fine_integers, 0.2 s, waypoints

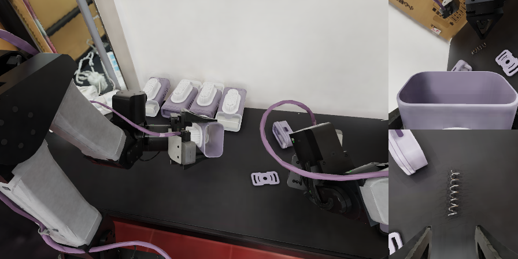R 255 -173 51, 65 -12 -75, -17 -98 1, 38. L 265 56 128, 25 -95 -19, -63 -1 -78, 72. Camera -81 0 562, 64 17 -75, 16 -98 -8
25512,-17256,5150,28596,-2459,10878,3797,26532,5615,12766,9859,-20151,18215,7181

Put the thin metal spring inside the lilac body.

26168,-17351,5790,28179,-2942,11516,3825,26532,5615,12766,9860,-20151,18216,3101
